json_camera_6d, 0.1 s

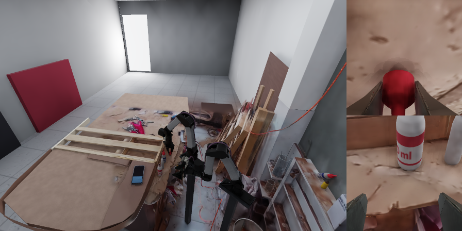R 14 420 1205, -96 -11 27, 29 -48 83, 60. L -30 345 1484, 1 86 52, 95 -17 27, 24. Camera 1064, 0 -86 -50
{"right": {"position": [0.014, 0.420, 1.205], "rotation": [-0.043, -0.869, -0.494, 0.289, -0.484, 0.826], "gripper": 0.060}, "left": {"position": [-0.030, 0.345, 1.484], "rotation": [-0.326, -0.486, 0.811, 0.945, -0.175, 0.275], "gripper": 0.024}}

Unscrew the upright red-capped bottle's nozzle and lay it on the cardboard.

{"right": {"position": [0.013, 0.408, 1.203], "rotation": [-0.013, -0.867, -0.499, 0.299, -0.479, 0.825], "gripper": 0.060}, "left": {"position": [-0.027, 0.353, 1.481], "rotation": [-0.309, -0.462, 0.831, 0.951, -0.164, 0.263], "gripper": 0.000}}
